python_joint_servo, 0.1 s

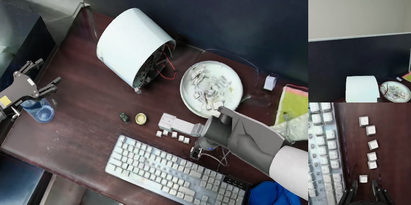R joints 92 10 -123 -84 74 48 18, 384 23 32, 2 11 -99, 100 -7 1, 31. L joints 57 39 -61 -114 -60 9 -46, 347 439 325, 91 -39 -12, -39 -92 -1, 65. Camera 113 54 1089, 32 13 -94, 38 -92 0
right.servo_j([1.604, 0.183, -2.145, -1.467, 1.297, 0.845, 0.321])
right.gripper.move(0.031)
left.servo_j([0.999, 0.680, -1.070, -1.996, -1.044, 0.148, -0.803])
left.gripper.move(0.065)

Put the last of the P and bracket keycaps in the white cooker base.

right.servo_j([1.570, 0.169, -2.157, -1.442, 1.287, 0.827, 0.310])
left.gripper.move(0.066)
